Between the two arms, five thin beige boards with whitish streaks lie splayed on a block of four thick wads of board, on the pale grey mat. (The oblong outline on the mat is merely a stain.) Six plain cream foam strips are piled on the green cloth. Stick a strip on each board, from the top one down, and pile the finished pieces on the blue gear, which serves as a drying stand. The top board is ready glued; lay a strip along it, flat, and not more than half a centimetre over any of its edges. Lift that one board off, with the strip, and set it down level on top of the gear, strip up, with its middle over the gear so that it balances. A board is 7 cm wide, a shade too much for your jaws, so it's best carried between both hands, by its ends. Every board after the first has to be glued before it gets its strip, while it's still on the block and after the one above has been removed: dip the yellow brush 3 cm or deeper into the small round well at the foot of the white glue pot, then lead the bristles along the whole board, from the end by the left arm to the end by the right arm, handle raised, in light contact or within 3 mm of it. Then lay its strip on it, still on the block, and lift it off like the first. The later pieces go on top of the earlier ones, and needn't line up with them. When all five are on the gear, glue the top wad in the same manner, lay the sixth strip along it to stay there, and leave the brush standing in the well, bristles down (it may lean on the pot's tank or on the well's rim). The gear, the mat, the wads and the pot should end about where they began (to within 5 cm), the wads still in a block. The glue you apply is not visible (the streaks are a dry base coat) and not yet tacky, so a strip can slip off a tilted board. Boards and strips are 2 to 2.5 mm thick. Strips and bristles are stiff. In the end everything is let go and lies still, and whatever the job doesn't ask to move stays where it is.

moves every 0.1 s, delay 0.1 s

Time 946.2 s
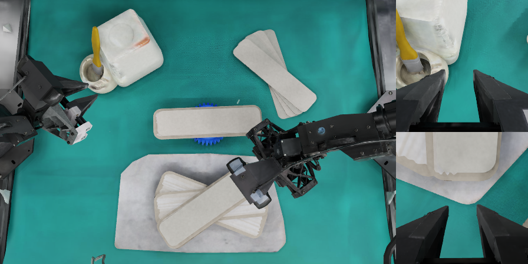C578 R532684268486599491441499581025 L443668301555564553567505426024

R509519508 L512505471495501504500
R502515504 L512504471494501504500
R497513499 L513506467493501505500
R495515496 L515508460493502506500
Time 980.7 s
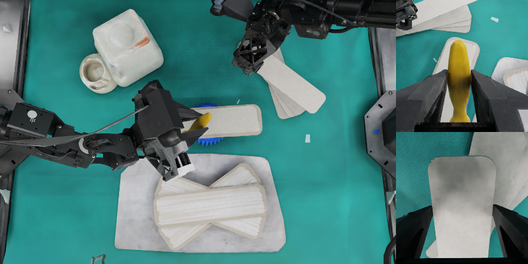C578 R528683325501600499560500580055 L494647286578553533539500408020

R493488473500492500500 L470498517501496499500
R490488469500491499500 L465499519502495499500
R488486462500489499500 L461499522502495499500
R488488471500492500500 L470501517502496500500
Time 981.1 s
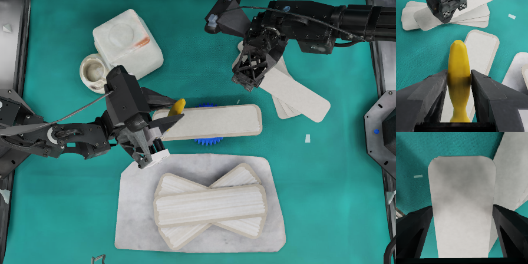C578 R526680316503600499553500585055 L484646291577552537543500410020

R484488472500493501500 L471502518501496500500
R482489470500492501500 L467503520501495500500
R478488463501490502500 L462503524501494499500
R483492471501492501500 L471503518501495500500
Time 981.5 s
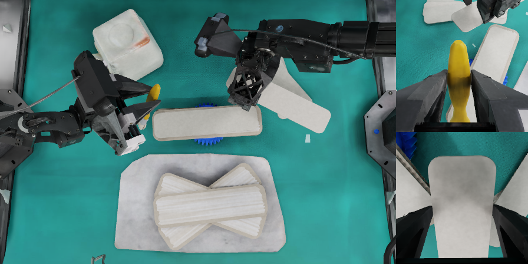C578 R522676306502600499544500590055 L474645297576550541548500412020

R482494470500493501500 L471505519502496500500
R480496469500493501500 L468506522502495500500
R477499463500491500500 L464507527502494500500
R482502470500493499500 L473507520501495501500
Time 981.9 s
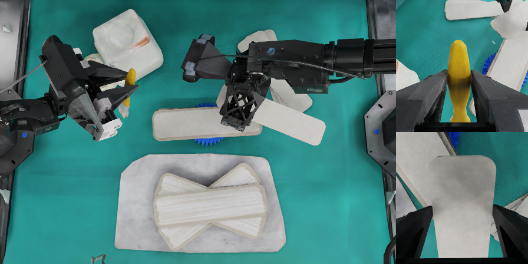C578 R516673296500600500535500594055 L464645304575548546553499415020

R482503470500493499500 L474509521502495501500
R479504469500493499500 L471511524502495501500
R476504464500491499500 L467511530502494501500
R481504470500493499500 L476510523502495502500
